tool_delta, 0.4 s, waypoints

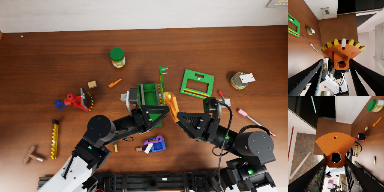R 96 487 123, -90 -7 42, -2 99 10, 40. L 55 498 142, 94 -4 35, 0 -99 -12, 59. Camera 785, -1 93 36, 100 1 0

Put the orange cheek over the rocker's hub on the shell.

R500500500500499500460 L505513510499501501499
